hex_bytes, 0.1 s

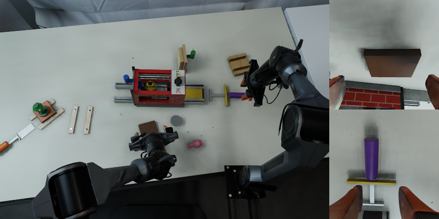R 308 771 342, -14 99 1, -2 0 -100, 35. L -28 827 200, -14 79 60, -97 2 -26, 90. Camera 869, 2 94 33, 100 -2 0

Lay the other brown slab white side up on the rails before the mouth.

800800800800800800A4F8047FF82A8008008001A3
